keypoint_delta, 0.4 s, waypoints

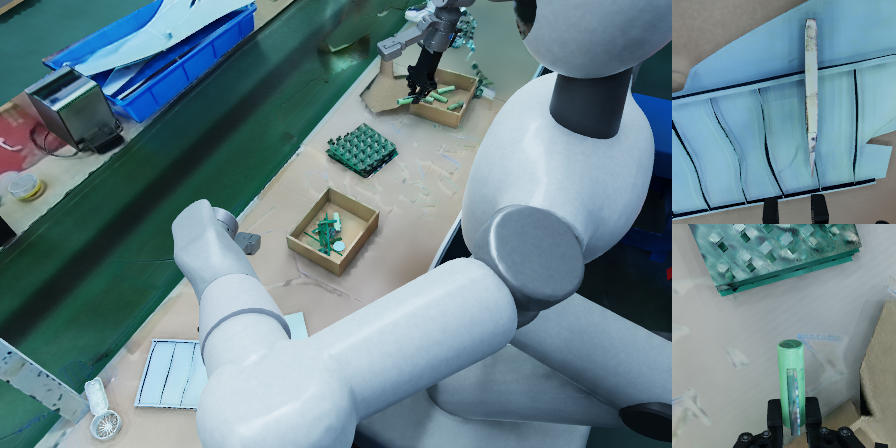R 192 816 975, -22 97 -12, -46 0 89, 13. L -182 834 343, -3 98 -18, 99 0 -17, 19. Camera 933, 0 81 59, 100 0 0

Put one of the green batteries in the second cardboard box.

R604504618504502512512502500 L500500500504500499495500501
